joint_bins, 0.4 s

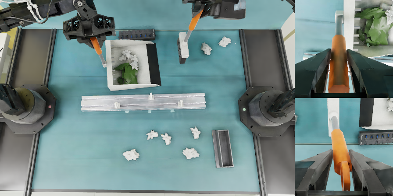R joints -41 2 -10 7 90 -136, 242 -158 289, 0 18 -98, -9 98 18, 19. L joints 33 0 8 -1 82 -63, 193 173 198, -1 1 -100, 12 -99 -1, 18. Camera -167 -14 786, 27 1 -96, 1 -100 -1

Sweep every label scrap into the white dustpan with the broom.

101 110 151 127 128 105 0 117 152 98 129 136 110 0
